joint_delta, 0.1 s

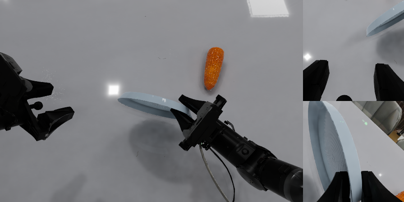R joints 32 96 -36 -6 -39 -19, 339 -58 149, 75 62 -25, 66 -62 43, 13. L joints 6 72 -50 -56 47 83, 319 212 228, 51 -59 -62, -76 -65 1, 57. Camera 82 19 694, 45 -1 -89, -2 -100 0

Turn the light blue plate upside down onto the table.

R512502501539501188487 L577453595409546626512
